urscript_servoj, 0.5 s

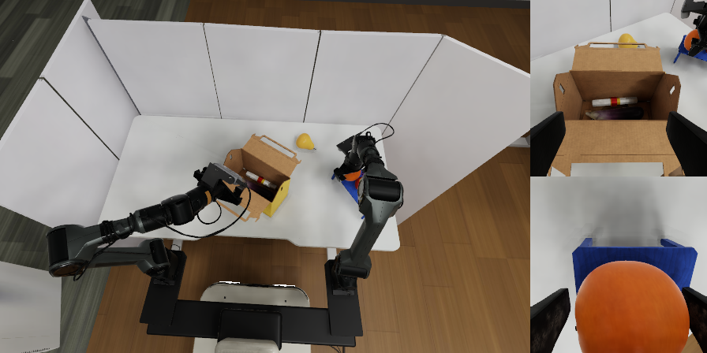R joints -8 112 -77 -5 54 -37, 384 -357 90, 5 -7 -100, 56 -82 9, 96. L joints -61 60 -45 45 38 -56, 224 82 305, 69 -43 -58, -53 -85 0, 89. Camera -153 -38 1067, 46 2 -89, 5 -100 1
servoj([-0.1313, 1.9535, -1.3358, -0.0931, 0.9420, -0.6455]) # right
rq_move(9) # right
servoj([-1.0584, 1.0461, -0.7840, 0.7830, 0.6644, -0.9758]) # left
rq_move(29) # left

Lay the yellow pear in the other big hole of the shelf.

servoj([0.0123, 1.9890, -1.5996, -0.0852, 1.0530, -0.6532]) # right
rq_move(8) # right
rq_move(27) # left
